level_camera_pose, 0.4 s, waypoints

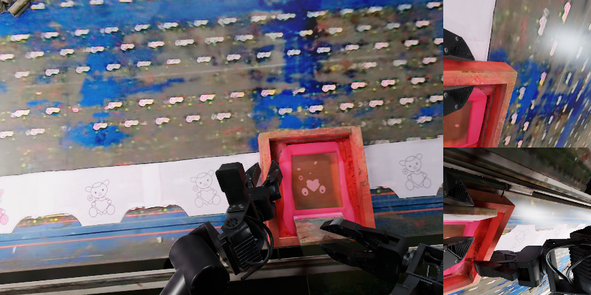R 227 915 -18, -79 52 31, -7 -59 81, 43. L 103 960 135, 27 70 65, 90 -42 7, 34. Camera 994, 0 98 19, 100 0 0
R557729246421552531493441581043 L526740284527570565590458507034

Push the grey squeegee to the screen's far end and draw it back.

R557726250421552531493441581045 L526740283527571565591458508027
